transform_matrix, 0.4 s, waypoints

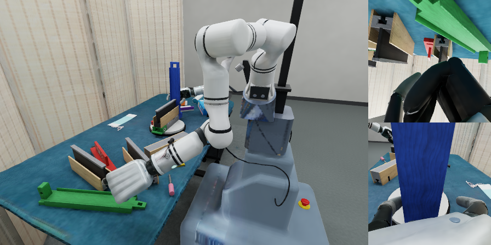R 487 -140 131, 16 95 -26, 99 -15 7, 86, tips -5 74 142, -13 147 153, -15 87 76, -34 79 72, -51 80 66. L 344 555 115, 75 -52 -41, 52 85 -14, 29, tips 2 92 123, 21 121 149, 21 87 84, 37 78 73, 54 80 67. Camera 1 906 486, 34 -85 -40, -93 -37 -1
right matrix: -0.025 0.986 0.163 0.487 0.272 -0.150 0.951 -0.140 0.962 0.068 -0.264 0.131; gripper: 0.086; thumb: -0.005 0.074 0.142; index: -0.013 0.147 0.153; middle: -0.015 0.087 0.076; ring: -0.034 0.079 0.072; little: -0.051 0.080 0.066
left matrix: -0.420 0.516 0.747 0.344 0.112 0.846 -0.521 0.555 -0.900 -0.135 -0.414 0.115; gripper: 0.029; thumb: 0.002 0.092 0.123; index: 0.021 0.121 0.149; middle: 0.021 0.087 0.084; ring: 0.037 0.078 0.073; little: 0.054 0.080 0.067

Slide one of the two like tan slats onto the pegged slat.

right matrix: -0.024 0.989 0.143 0.490 0.278 -0.131 0.952 -0.139 0.960 0.063 -0.272 0.131; gripper: 0.092; thumb: -0.005 0.074 0.141
left matrix: -0.421 0.515 0.747 0.344 0.112 0.846 -0.521 0.555 -0.900 -0.135 -0.414 0.115; gripper: 0.036; index: 0.021 0.120 0.149; ring: 0.037 0.078 0.072
